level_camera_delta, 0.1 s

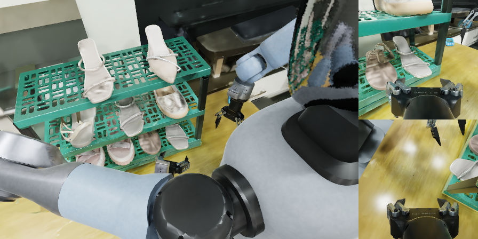R 195 726 557, -17 96 -22, -78 0 63, 83. L -14 760 473, 20 49 85, 97 0 -23, 89. Camera 887, 0 75 66, 100 0 0

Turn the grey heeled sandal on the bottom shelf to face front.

done
